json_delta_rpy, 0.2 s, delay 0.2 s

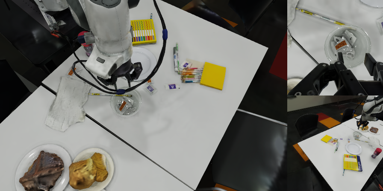R 626 -167 154, -1 1 -100, 58 82 0, 42. Camera 900 -372 716, -30 35 -89, 75 66 0

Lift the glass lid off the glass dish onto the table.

{"arm": {"position": {"x": 0.3, "y": 0.0, "z": 0.8}}}
